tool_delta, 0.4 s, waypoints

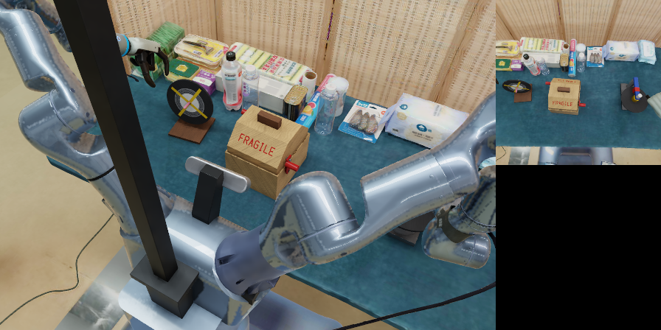R 415 746 545, 18 98 1, -4 0 100, 66, tips -23 85 130, -36 137 143, -40 79 99, -55 78 85, -68 79 71. L -251 751 973, 43 85 -30, 35 14 92, 67, tips -3 85 133, 12 138 149, 17 79 86, 33 80 75, 51 81 70. Camera 963, 0 76 65, 100 0 0

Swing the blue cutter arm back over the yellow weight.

done
